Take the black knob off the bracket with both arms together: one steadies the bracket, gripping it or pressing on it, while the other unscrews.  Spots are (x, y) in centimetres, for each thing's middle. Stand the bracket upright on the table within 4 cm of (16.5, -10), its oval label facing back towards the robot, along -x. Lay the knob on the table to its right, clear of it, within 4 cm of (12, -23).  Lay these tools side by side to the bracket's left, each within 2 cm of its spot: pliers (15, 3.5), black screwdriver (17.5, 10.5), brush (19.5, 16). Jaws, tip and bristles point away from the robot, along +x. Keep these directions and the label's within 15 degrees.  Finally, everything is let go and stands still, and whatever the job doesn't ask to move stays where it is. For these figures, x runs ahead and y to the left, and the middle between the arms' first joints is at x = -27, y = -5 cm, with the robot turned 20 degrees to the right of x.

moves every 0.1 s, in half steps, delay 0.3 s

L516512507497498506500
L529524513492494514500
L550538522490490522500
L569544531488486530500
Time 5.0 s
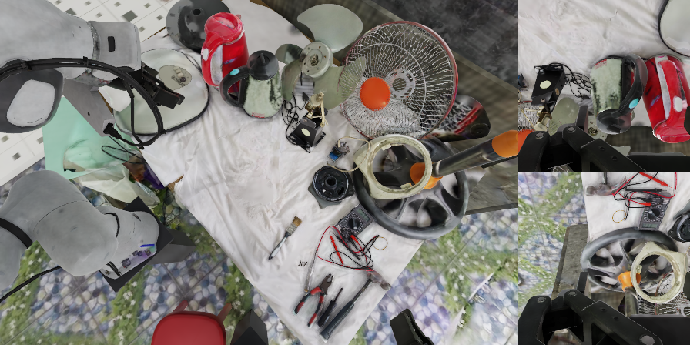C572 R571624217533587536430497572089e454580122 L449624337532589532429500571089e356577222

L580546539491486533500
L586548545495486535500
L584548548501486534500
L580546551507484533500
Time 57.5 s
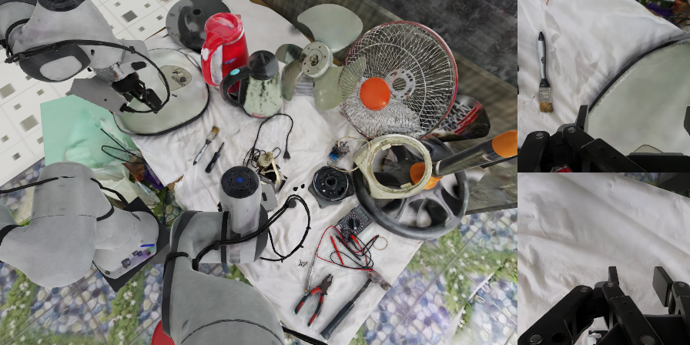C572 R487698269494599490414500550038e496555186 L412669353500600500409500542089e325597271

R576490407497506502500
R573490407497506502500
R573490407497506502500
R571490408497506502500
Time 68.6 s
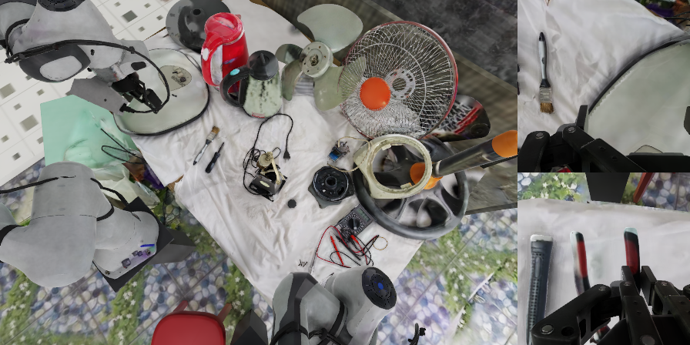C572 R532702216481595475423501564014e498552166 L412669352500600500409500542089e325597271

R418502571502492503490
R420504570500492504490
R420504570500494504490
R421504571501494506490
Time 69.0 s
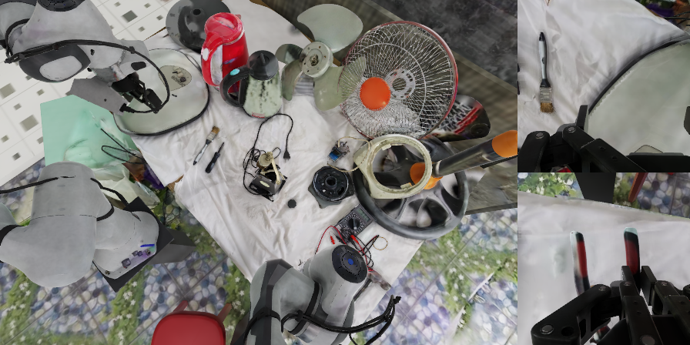C572 R521702225484595475419502559014e497552169 L412669352501600500409501542089e325597271

R418504571501494506490
R418504571501494506490
R418504571500494504490
R418504571499494505490
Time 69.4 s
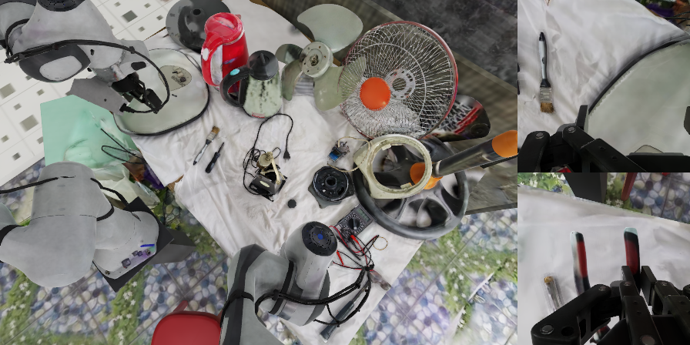C572 R510702235486595474416502554014e497552174 L412669352501600500409501542089e325597271

R417504569500494507490
R417504569500494507490
R416502567500494507490
R416502567497494506490
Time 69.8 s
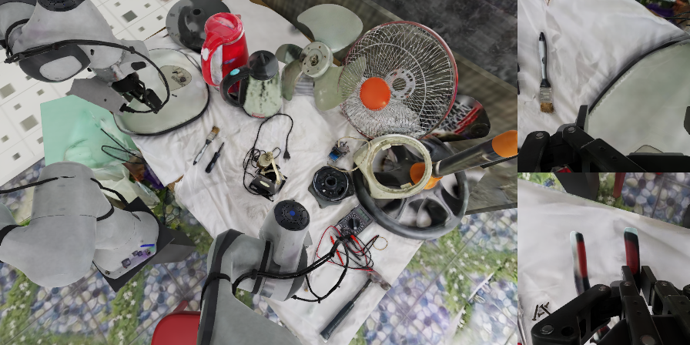C572 R500702245488596474413502549014e497553180 L412669352501600500409501542089e325597271

R416502567497492506490
R417502564497492506490
R421502562496492505490
R424500560495490503490
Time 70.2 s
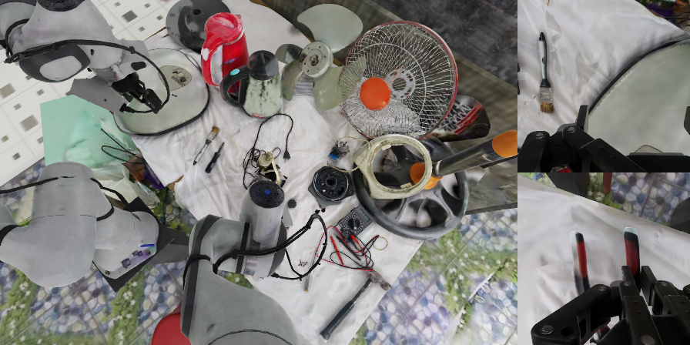C572 R488702256488596474411501545014e498555188 L412669352501600500409501542089e325597271

R427500561494490501490
R428500563494490501490
R433502567494490501490
R436502569494490501490
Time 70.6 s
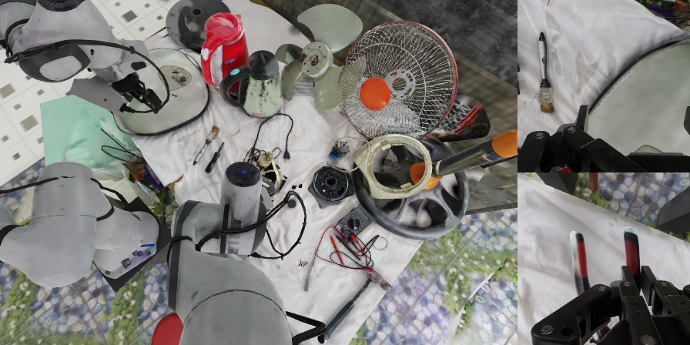C572 R477702265488596474409500541014e498558196 L412669352501600500409501542089e325597271

R446504578494492501490
R453506583494492501490
R466510589494494501490
R475512593496496500490
